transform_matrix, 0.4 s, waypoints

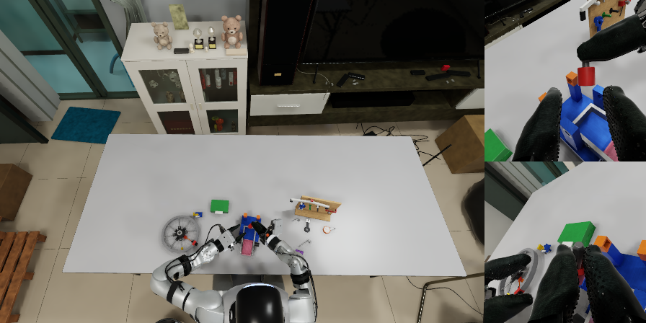R 309 -19 142, 75 63 -21, 37 -66 -66, 8. L 282 41 146, 59 -78 -21, -81 -57 -17, 29. Camera 28 42 1169, 49 -1 -87, -1 -100 0
right matrix: 0.552 0.366 0.749 0.309 -0.416 -0.658 0.628 -0.019 0.722 -0.658 -0.211 0.142; gripper: 0.008
left matrix: -0.016 -0.807 0.591 0.282 -0.266 -0.566 -0.780 0.041 0.964 -0.170 -0.205 0.146; gripper: 0.029

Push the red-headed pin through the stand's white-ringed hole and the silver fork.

right matrix: 0.534 0.396 0.747 0.309 -0.445 -0.619 0.647 -0.010 0.719 -0.678 -0.154 0.157; gripper: 0.000
left matrix: -0.017 -0.807 0.590 0.282 -0.266 -0.565 -0.781 0.040 0.964 -0.170 -0.205 0.146; gripper: 0.030
